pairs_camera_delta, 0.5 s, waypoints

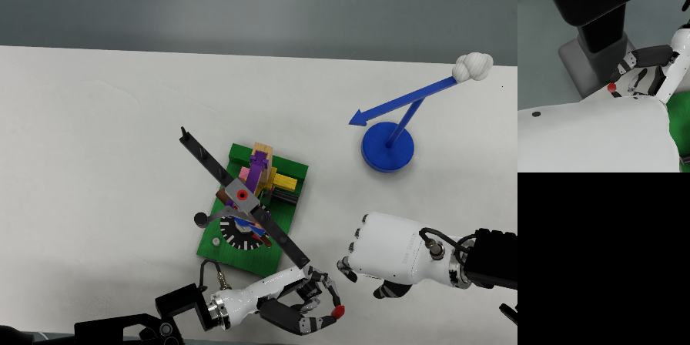R 144 155 724, -22 71 66, -83 -50 26, 27, tips -42 130 184, -42 176 195, -48 131 147, -67 136 137, -87 143 129. L 113 205 778, 89 31 -33, 44 -74 51, 13, tips 18 116 195, 17 167 199, 28 130 154, 49 134 148, 71 139 144. Camera 956, 0 -30 -96

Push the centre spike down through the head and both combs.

R: position x=-6 y=+1 z=+6 rotation rx=+2.9 ry=+3.5 rz=-9.9 grip=+6 thumb thumb_x=+0 thumb_y=+0 thumb_z=+0 | L: position x=+23 y=-22 z=-22 rotation rx=-7.6 ry=+5.3 rz=-6.9 grip=-13 index index_x=+0 index_y=+0 index_z=+0 middle middle_x=+0 middle_y=+0 middle_z=+0
